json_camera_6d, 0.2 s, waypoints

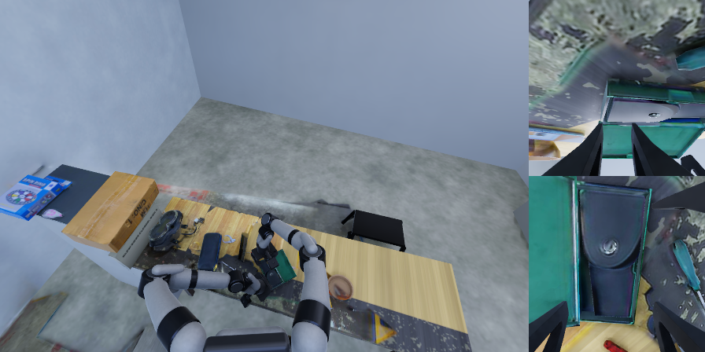R 9 419 1128, 14 83 54, -88 36 -32, 68. L 20 505 1068, 45 34 83, -58 -60 56, 23. Camera 1184, -2 -68 -73
{"right": {"position": [0.009, 0.419, 1.128], "rotation": [0.463, 0.432, -0.774, -0.876, 0.357, -0.325], "gripper": 0.068}, "left": {"position": [0.020, 0.505, 1.068], "rotation": [-0.684, 0.726, 0.074, -0.575, -0.599, 0.557], "gripper": 0.023}}

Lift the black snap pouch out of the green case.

{"right": {"position": [0.004, 0.419, 1.139], "rotation": [0.462, 0.433, -0.774, -0.879, 0.338, -0.336], "gripper": 0.048}, "left": {"position": [0.025, 0.509, 1.077], "rotation": [-0.677, 0.733, 0.059, -0.585, -0.586, 0.561], "gripper": 0.000}}
